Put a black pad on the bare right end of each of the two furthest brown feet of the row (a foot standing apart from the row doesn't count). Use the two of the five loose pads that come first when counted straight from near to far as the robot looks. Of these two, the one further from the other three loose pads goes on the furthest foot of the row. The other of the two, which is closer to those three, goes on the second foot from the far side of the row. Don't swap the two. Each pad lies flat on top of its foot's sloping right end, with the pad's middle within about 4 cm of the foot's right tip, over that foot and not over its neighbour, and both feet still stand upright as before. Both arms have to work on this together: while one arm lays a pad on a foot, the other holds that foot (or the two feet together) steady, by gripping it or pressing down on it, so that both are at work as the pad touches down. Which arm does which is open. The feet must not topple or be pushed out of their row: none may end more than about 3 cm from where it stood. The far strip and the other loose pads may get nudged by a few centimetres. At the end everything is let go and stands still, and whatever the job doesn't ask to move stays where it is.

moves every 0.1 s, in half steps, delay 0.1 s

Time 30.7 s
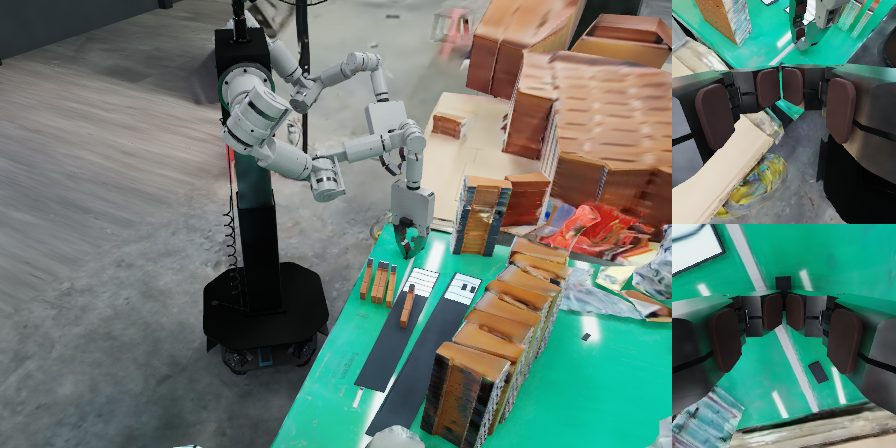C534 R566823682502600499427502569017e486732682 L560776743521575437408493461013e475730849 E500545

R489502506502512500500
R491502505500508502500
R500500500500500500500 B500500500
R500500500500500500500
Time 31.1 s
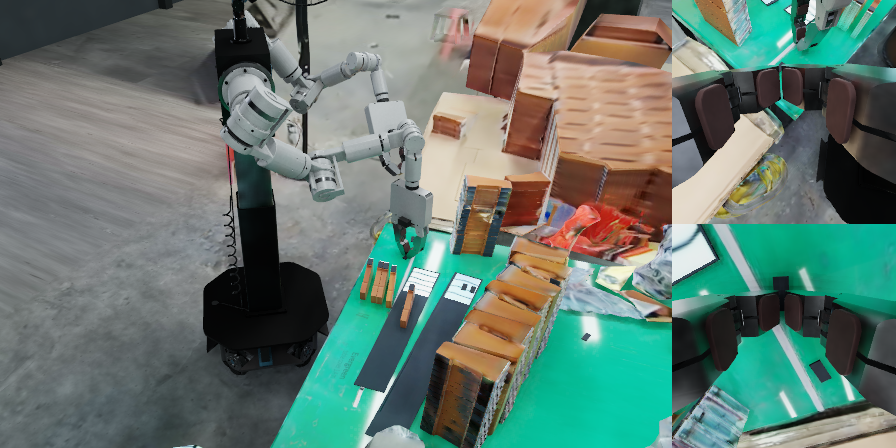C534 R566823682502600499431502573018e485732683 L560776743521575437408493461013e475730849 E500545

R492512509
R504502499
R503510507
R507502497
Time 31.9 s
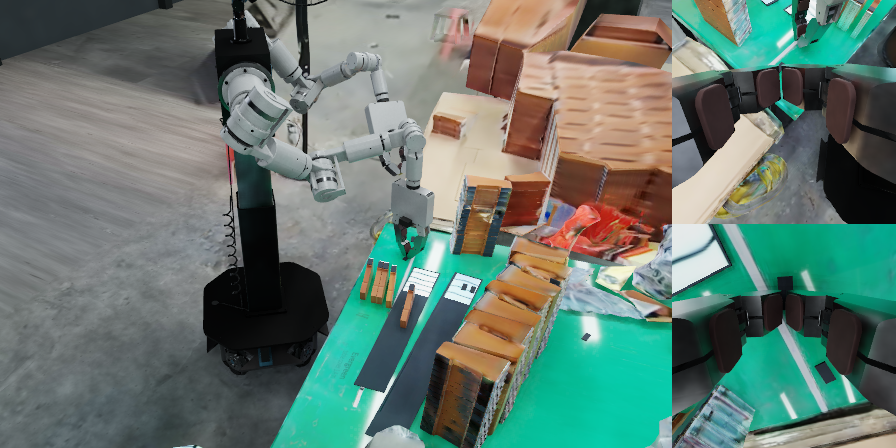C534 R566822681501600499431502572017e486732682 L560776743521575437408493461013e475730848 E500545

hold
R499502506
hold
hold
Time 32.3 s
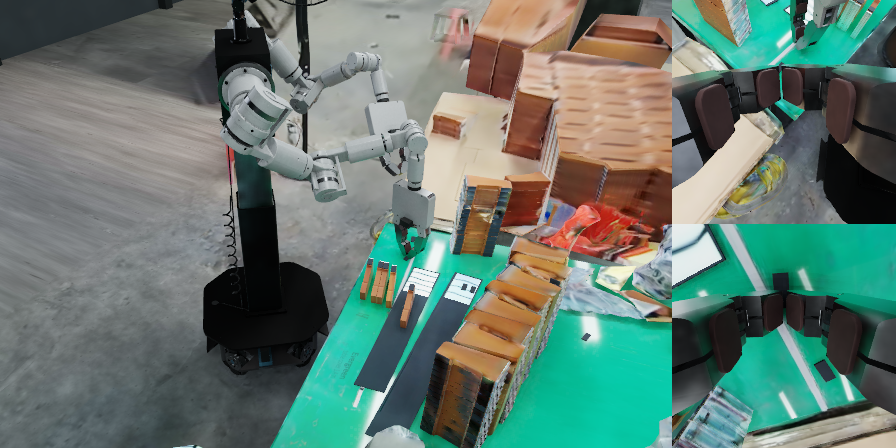C534 R567823681501600500432501573017e487731682 L560776742521575437408493461013e475730848 E500545

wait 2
R498498502
R495496503500504500500
R495498503500508500500
R495500505500510500500
R493500505500510500500
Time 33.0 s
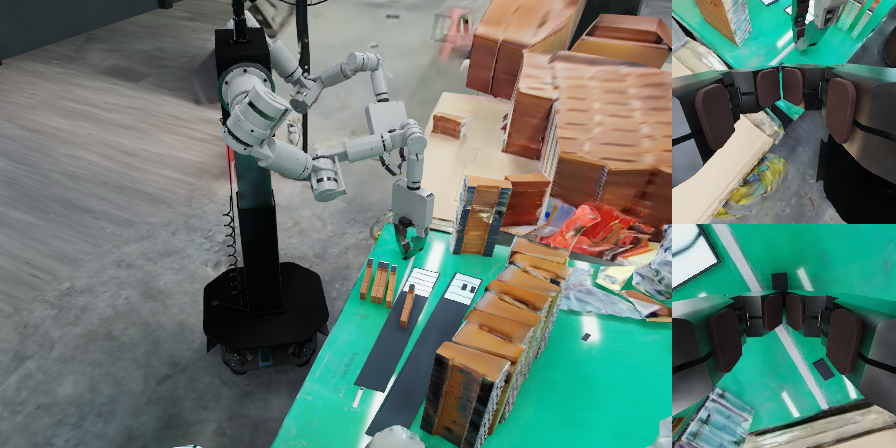C534 R566823682501600500435500576018e487731682 L560776742521575437408493461013e475730848 E500545

R493500505500508500500
R493500505500510500500
R493498505500510500500
R493498505500510500500
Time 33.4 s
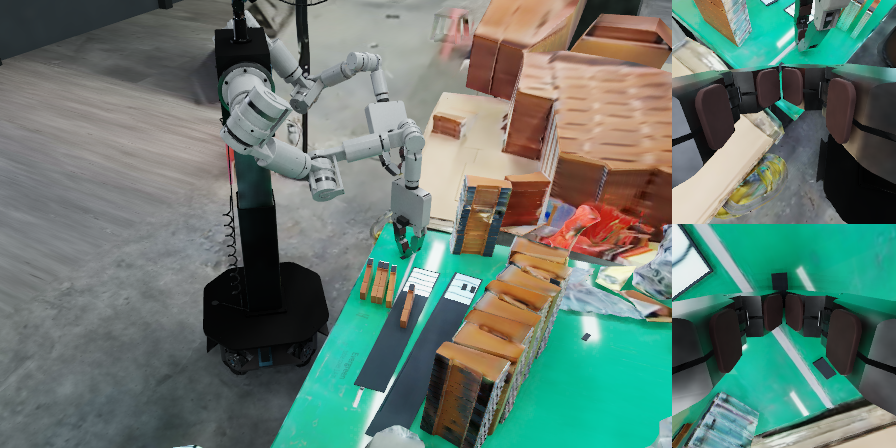C534 R565823683501600500441500580018e485731683 L560776742521575437408493461013e475730848 E500545

R493500505500510500500
R493500505500508500500
R491500503500510500500e495510493
R491500503500510500500e495510493
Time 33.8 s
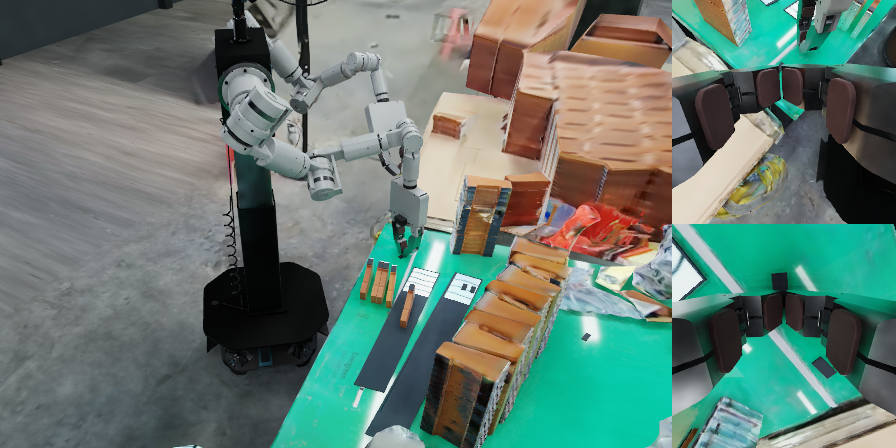C534 R563823684501600500447500585018e484731684 L560776742521575437408493461013e475730848 E500545

R495500503500508500500
R495500503
R498500502500506500500
R496500501500508500500
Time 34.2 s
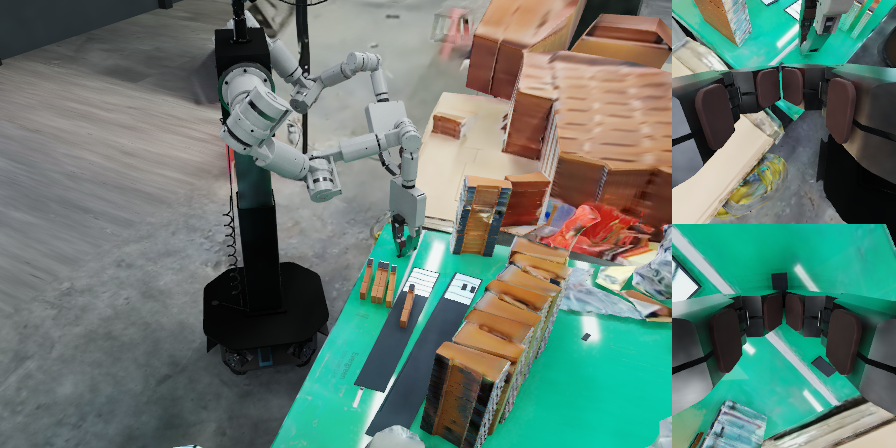C534 R562823684501600500452500588017e483733684 L560776742521575437408493461013e475730848 E500545

R495498503
R495500503500506500500
R496500501500508500500
R496500501e497508493
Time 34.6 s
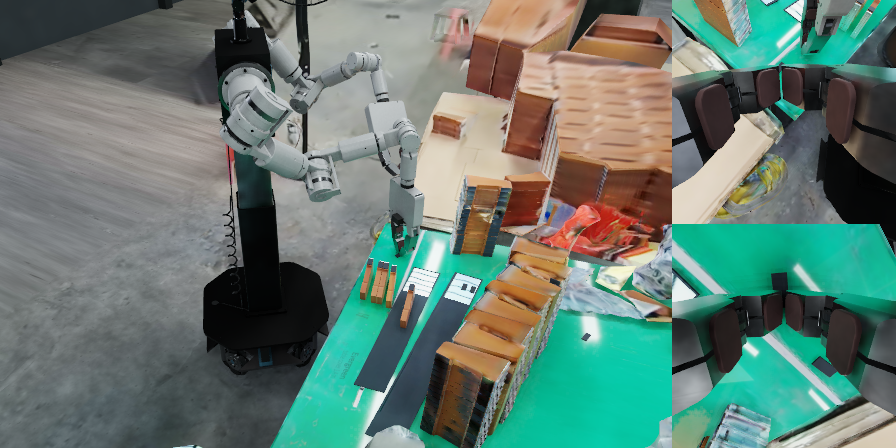C534 R561823685501600500456500590017e482733684 L560776742521575437408493461013e475730848 E500545

R498500502500504500500e499508492
R498500498498506500500
R498498502500506500500
R495500503500506500500
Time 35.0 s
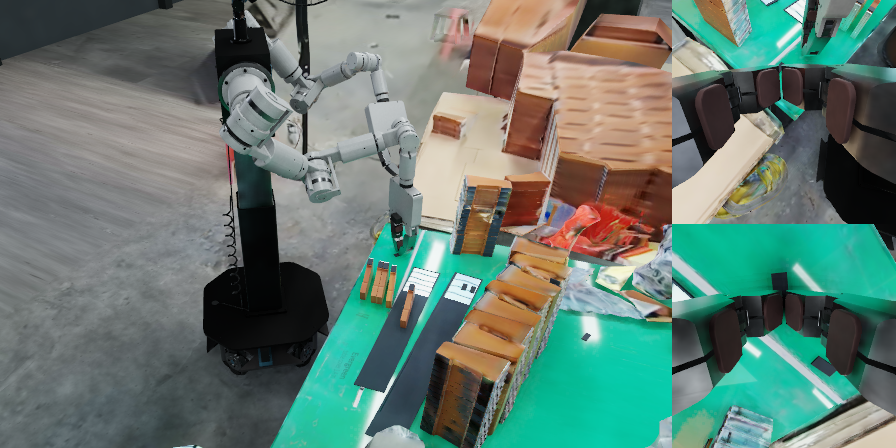C534 R560823685501600500460500591017e481733684 L560776742521575437408493461013e475730848 E500545

hold
R498500502500504500500
R495500503
R495498503500504500500
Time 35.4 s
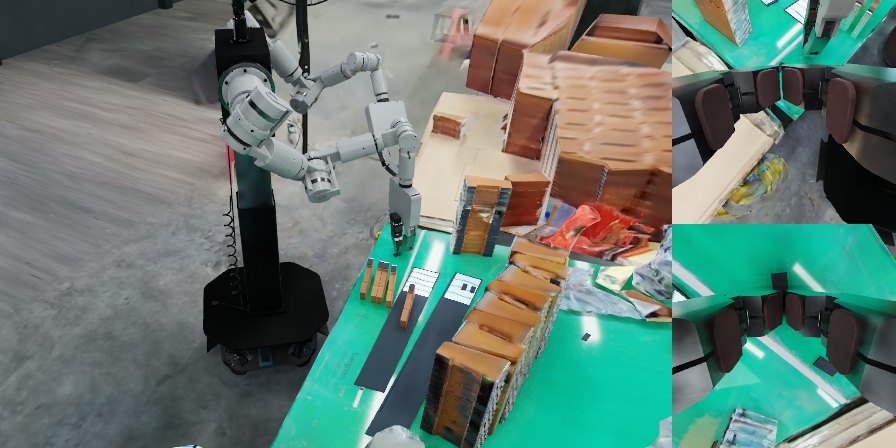C534 R560823685501600500463500593018e481734684 L560776742521575437408493461013e475730848 E500545

hold
hold
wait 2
R498500502500506500500
R495500503500510500500
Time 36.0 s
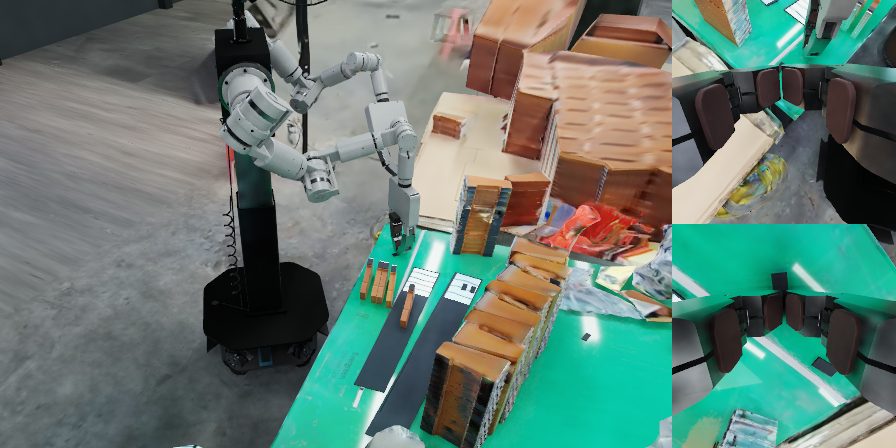C534 R559823686501600500465500594018e480733685 L560776742521575437408493461013e475730848 E500545

R495500505500512500500
R493500505500514500500
R493500505500514500500
R493500505500514500500e495510493
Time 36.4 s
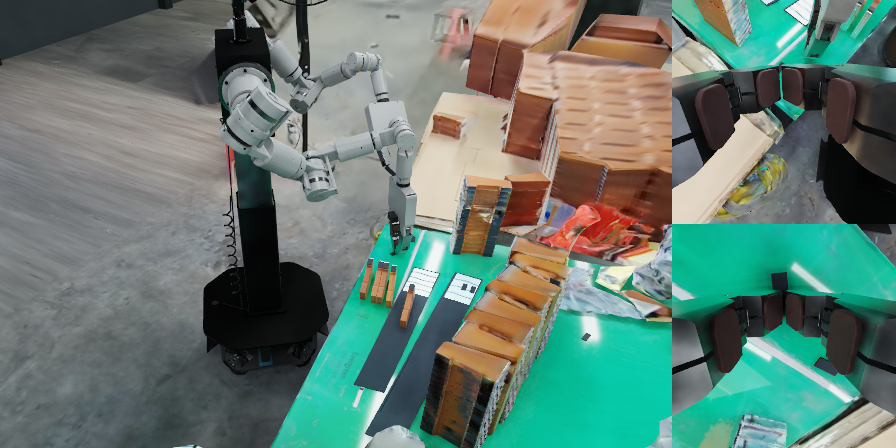C534 R558823686501600500475500597018e479733686 L560776742521575437408493461013e475730848 E500545

R493500505500514500500e495510493
R496500501500512500500
R493500505500512500500
R493500505500514500500
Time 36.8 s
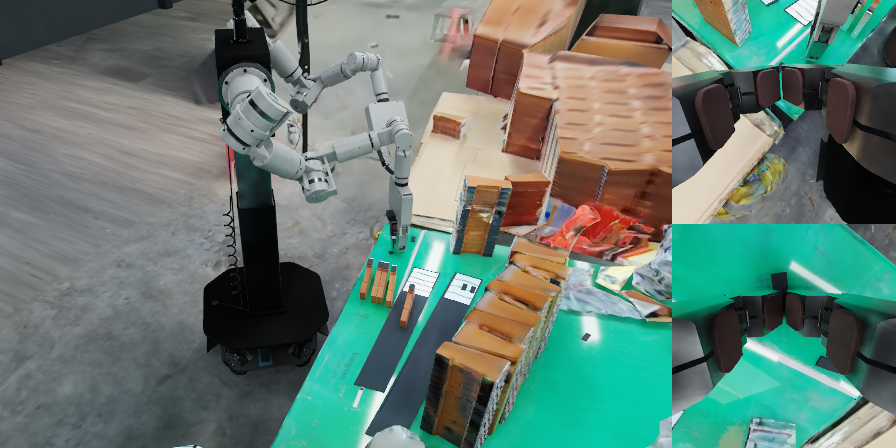C534 R556823688501600500485500599017e478735685 L560776742521575437408493461013e475730848 E500545

R493500507500514500500
R493498505500514500500
R491500505500514500500
R493500503500512500500
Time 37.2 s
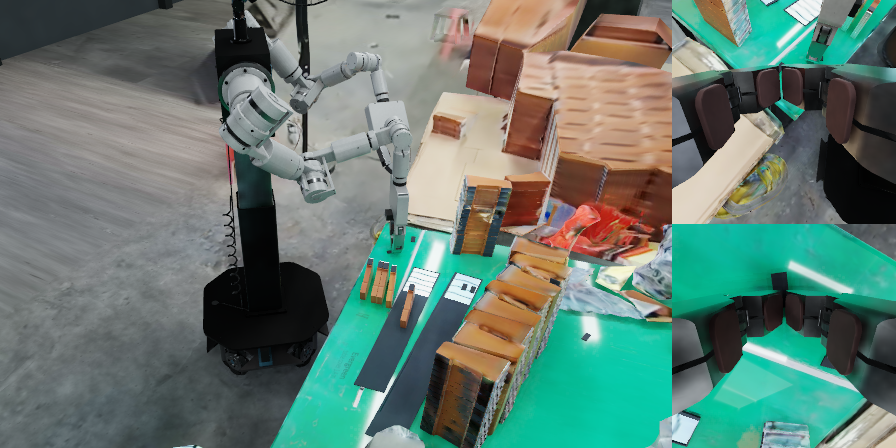C534 R555823688501600500497500600017e477735685 L560776742521575437408493461013e475730848 E500545

R495500503500512500500
R495500505500514500500
R493500505500514500500
R493500505500514500500
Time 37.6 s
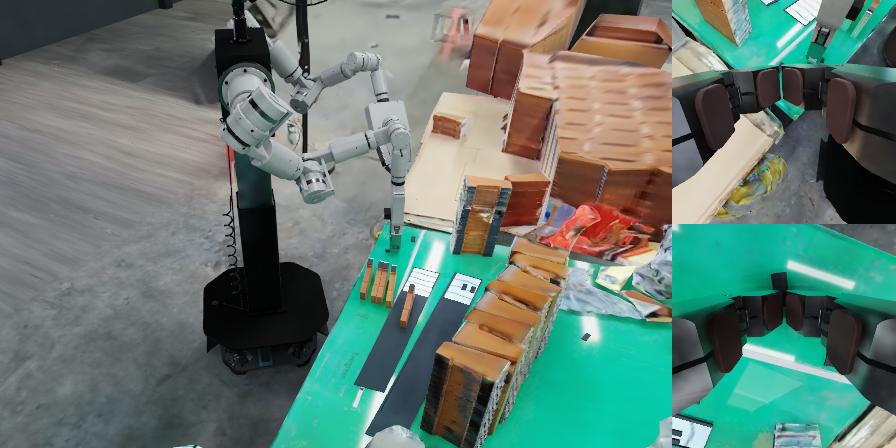C534 R554823689501600500507500600017e476736685 L560776742521575437408493461013e475730848 E500545

R493500505500514500500
R493500505500512500500
R493500505500512500500
R493500505500514500500
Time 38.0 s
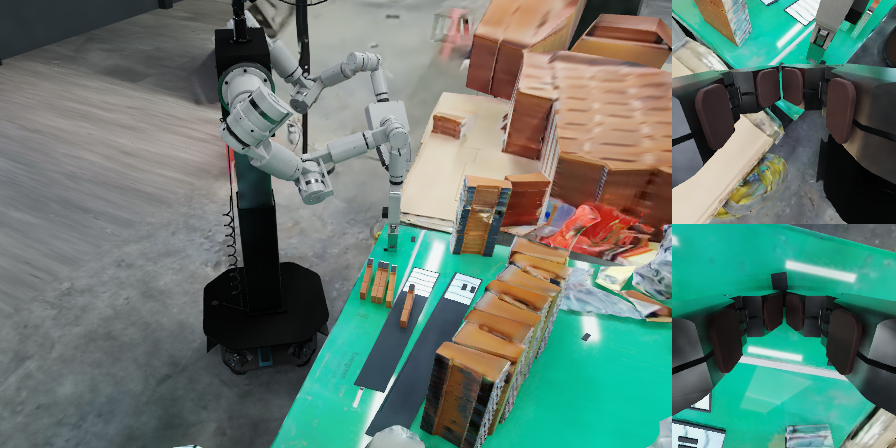C534 R552823690501600500517500598017e474737685 L560776742521575437408493461013e475730848 E500545

R493500505500514500500
R493500503500512500500
R495500503500506500500
R495500503500506500500
